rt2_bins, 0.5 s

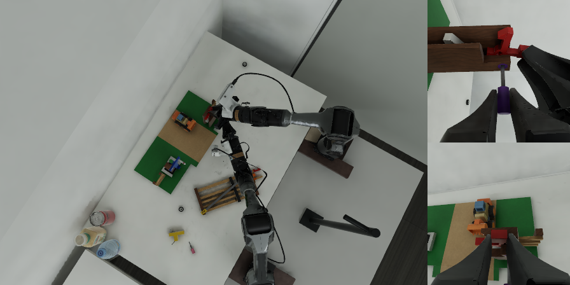R 457 -157 165, 72 12 -68, -4 -98 -21, 15. L 407 -153 128, 76 -65 0, -1 -1 100, 12. Camera 291 131 1440, 8 -14 -99, -86 -50 0

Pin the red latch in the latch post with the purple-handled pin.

0 128 126 127 128 128 128 255 128 128 128 128 128 128 255
